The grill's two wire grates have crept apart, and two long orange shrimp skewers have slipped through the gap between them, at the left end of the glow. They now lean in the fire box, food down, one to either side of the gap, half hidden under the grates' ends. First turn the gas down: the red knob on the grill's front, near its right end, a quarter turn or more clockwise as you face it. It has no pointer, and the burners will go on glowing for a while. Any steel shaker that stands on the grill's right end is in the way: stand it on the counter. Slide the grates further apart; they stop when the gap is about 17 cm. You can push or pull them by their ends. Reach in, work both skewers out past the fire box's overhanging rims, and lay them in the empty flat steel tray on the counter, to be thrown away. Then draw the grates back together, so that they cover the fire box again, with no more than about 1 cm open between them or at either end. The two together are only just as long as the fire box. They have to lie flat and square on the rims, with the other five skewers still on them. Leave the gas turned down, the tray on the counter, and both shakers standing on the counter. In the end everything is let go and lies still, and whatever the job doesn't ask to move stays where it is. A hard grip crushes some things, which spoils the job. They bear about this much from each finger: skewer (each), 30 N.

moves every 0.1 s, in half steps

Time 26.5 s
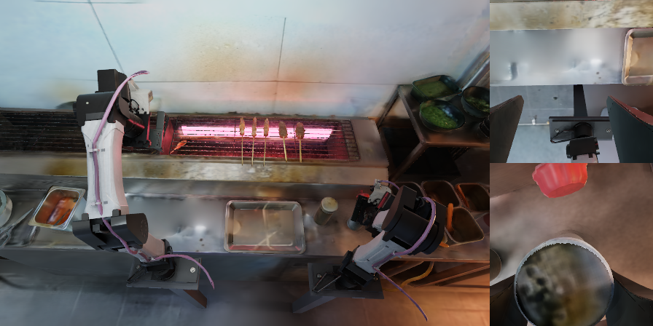C556 R620740352521574564595500469060 L433651367503588547600499496087

R498502496
R500502496
R500502496
hold
hold
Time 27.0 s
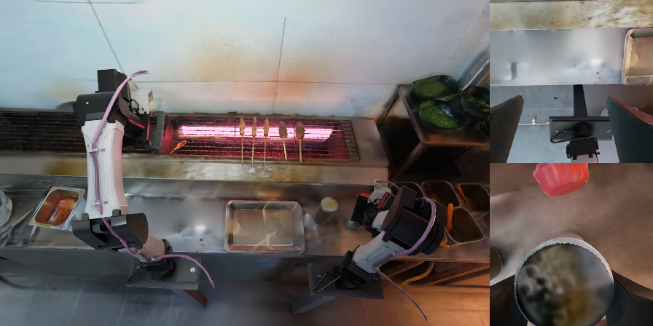C556 R620740352520574564595500469060 L433651367503588547600499496087

R500502498500502500528 L496518524502500500494
R500502498500502500528 L493536547502500500494
R502502498500500500524 L492550557502500500488
R508466507 L492558559498500500488
R508434507 L492558561500498500488
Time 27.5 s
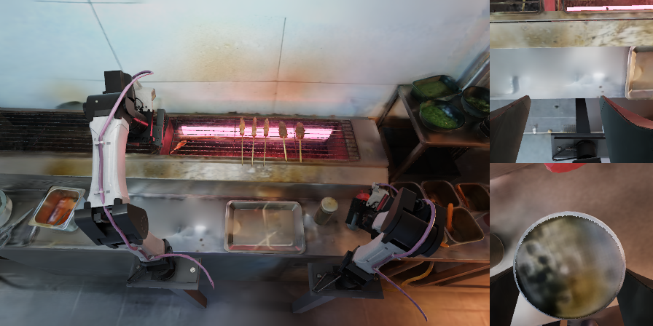C556 R617742347516579559595503469087 L432658378503586550600500496070

R519402523509500491500 L492556559500498500488
R533380542517500485500 L492556557500498500488
R530380538517500487500 L490558559500498500488
R528386532515500487500 L490556559500498500488
R530386532513500487500 L490560559498498500488
